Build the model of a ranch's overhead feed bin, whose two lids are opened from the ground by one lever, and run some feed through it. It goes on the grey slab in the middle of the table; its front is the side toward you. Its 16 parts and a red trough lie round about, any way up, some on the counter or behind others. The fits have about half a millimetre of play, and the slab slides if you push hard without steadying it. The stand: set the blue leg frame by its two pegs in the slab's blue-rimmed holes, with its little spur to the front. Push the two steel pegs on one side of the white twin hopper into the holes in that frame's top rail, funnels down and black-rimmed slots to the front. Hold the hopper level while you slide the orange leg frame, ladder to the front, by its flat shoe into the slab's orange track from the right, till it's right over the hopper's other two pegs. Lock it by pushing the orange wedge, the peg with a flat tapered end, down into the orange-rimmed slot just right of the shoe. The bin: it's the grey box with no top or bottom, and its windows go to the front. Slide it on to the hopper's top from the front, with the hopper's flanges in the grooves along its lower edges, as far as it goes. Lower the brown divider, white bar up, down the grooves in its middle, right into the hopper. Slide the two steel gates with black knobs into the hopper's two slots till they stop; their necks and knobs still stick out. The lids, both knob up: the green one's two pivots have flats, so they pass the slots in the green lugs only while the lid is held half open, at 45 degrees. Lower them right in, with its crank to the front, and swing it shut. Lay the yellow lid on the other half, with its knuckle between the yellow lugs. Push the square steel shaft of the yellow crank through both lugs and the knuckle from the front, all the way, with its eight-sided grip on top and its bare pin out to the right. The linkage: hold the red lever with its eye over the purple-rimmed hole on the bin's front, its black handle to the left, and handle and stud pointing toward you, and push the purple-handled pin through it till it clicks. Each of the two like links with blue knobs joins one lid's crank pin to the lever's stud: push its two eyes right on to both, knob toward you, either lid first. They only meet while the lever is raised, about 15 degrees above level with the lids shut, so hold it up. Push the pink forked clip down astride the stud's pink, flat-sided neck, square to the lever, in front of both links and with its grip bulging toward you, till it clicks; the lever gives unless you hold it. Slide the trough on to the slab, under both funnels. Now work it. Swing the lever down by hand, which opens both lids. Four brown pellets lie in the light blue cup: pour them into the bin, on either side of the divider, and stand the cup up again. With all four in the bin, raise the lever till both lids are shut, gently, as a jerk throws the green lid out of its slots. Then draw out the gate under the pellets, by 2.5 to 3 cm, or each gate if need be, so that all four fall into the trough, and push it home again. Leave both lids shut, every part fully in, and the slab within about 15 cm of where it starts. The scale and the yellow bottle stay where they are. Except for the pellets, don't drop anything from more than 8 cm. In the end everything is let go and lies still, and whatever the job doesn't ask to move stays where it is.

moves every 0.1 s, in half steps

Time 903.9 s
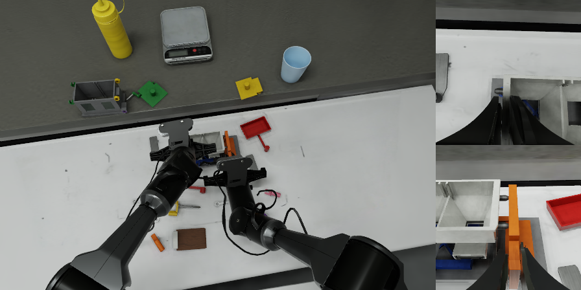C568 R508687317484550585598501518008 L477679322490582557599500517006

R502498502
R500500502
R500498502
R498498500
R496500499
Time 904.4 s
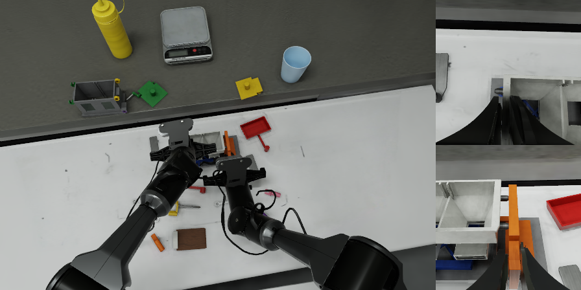C568 R507687317485551585599501517008 L477679322490582557599500517006

R496500499
R494498499
R492498499
R492498499
R490498498
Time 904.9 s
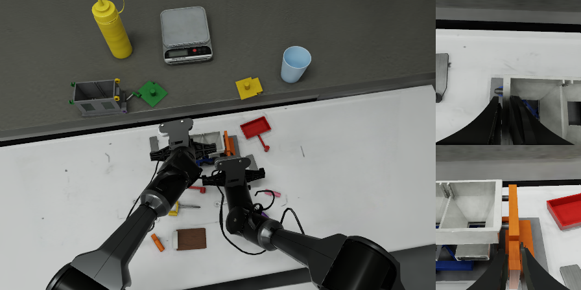C568 R507687317486550585599501516008 L477679322490582557599500517006

R488498498
R488498498
R488498496
R490498496
R496498499
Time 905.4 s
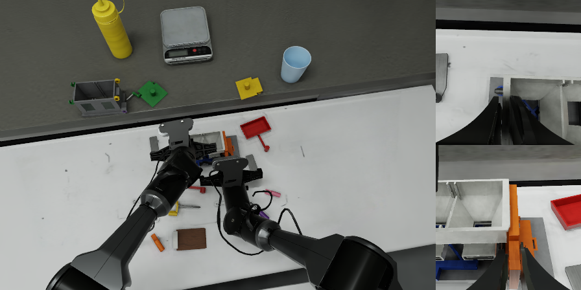C568 R505687317485550585599501516008 L477679322490582557599500517006

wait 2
R498500500 L496500499
L492502499
R498500500 L490502498
R498502500 L488502500
R498500500 L488502498
R498498502 L488502498
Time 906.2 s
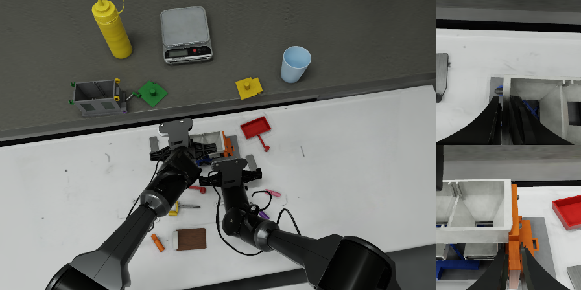C568 R505687317485550585599500517008 L477679322490582557599500517005

R498498500 L490500498
R498496500 L494500497
R496496499 L494500497
R496498499 L494500497
R494498499 L494500499
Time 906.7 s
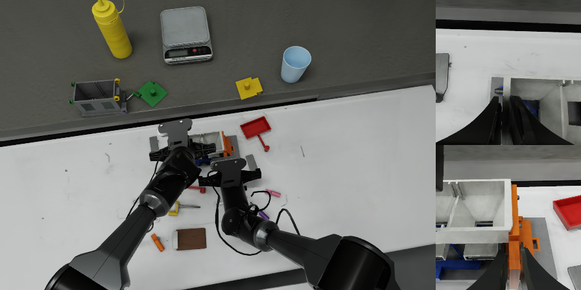C568 R505687317486550585599500517008 L477679322491582557599500517005

R492498499 L492500499
R492498499 L494500499
R494498499 L496500497
R496498499
hold
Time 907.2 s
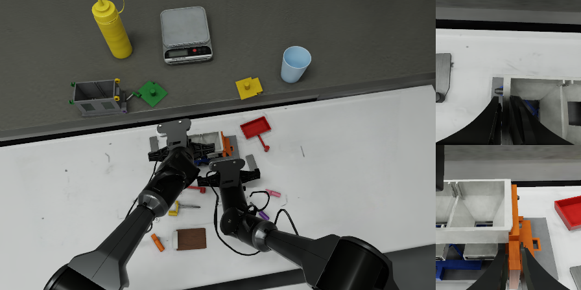C568 R504687317486550585599500517008 L476679322490582557599500517005

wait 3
L496500499
L494500501
L492500499
L492500499
L492500499
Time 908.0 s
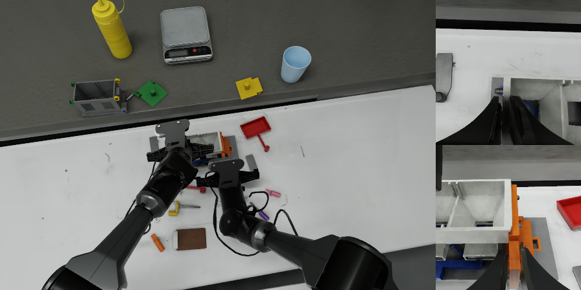C568 R503687316485550585599500517008 L476679322491582557599499517005

L492500499
R504500503 L490500498
L488500498
L488500498
L488500498
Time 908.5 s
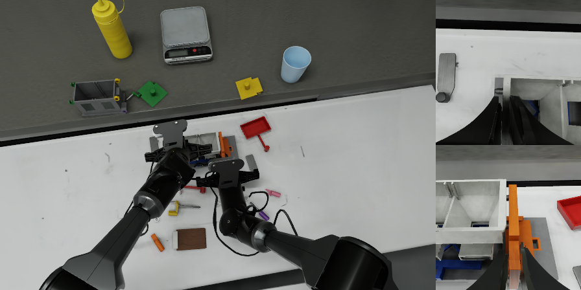C568 R503687316485550585599500517008 L474679322491582557599499517005

L496500499
L502500500
L506500501
L506500501
L506500503
L510500504
L512500504
L514500502
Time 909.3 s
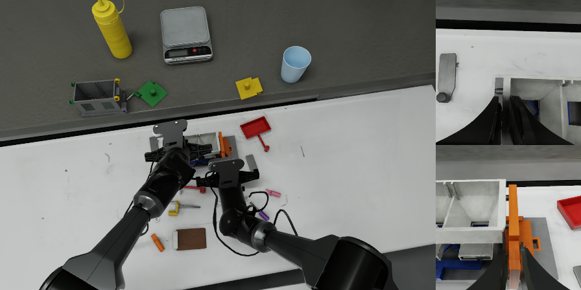C568 R503687316485550585599501517008 L474679322491582557599499517005

L510500502
L508500503
L508500503
L508500503
L506500501
L504500501
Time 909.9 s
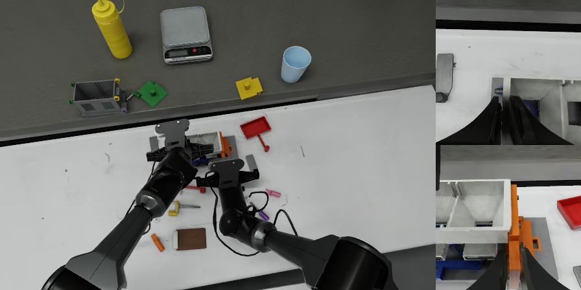C568 R503687316485550585599501517008 L475679322491582557599500517005

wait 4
R506500501
R512500504498502498493
R514500502
R518500503
R522502503
